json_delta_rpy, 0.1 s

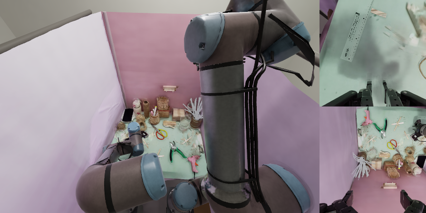R 370 -237 720, 46 -2 -89, 3 100 -1, 88. L 321 127 41, 0 0 -100, 97 26 0, 22. Camera -127 -34 987, 70 0 -71, 2 -100 1

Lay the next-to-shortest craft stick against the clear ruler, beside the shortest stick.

{"left": {"position": {"x": -4.4, "y": -19.0, "z": 0.4}, "rotation": {"roll": 0.0, "pitch": 0.0, "yaw": -9.1}}}
